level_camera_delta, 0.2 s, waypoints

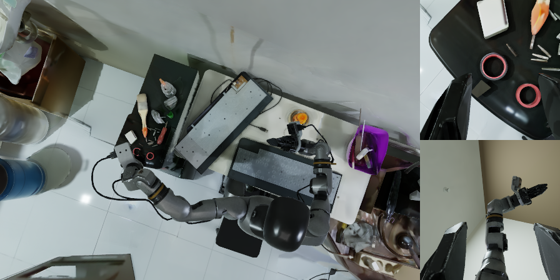R 226 1024 116, -90 -41 12, -41 91 5, 48. L -283 1011 63, -22 83 52, 92 1 38, 46. Camera 1243, -1 99 11, 100 1 0

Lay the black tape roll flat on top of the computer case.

R500500500500500500501 L500495498503498499501
